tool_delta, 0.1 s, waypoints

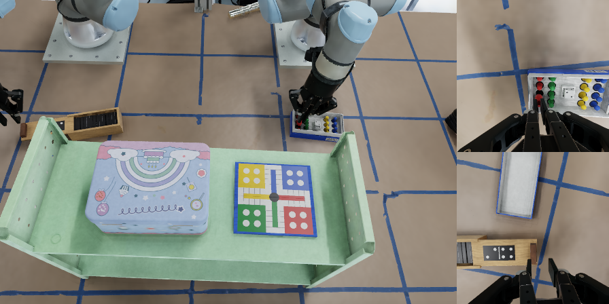R -514 718 484, 1 100 0, -97 0 -23, 30. L 237 749 535, -15 98 -11, 99 14 -10, 9. Camera 807, 4 87 49, 100 -5 0

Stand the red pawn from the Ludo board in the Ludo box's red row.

R500500500500500500500 L508501506501467504491
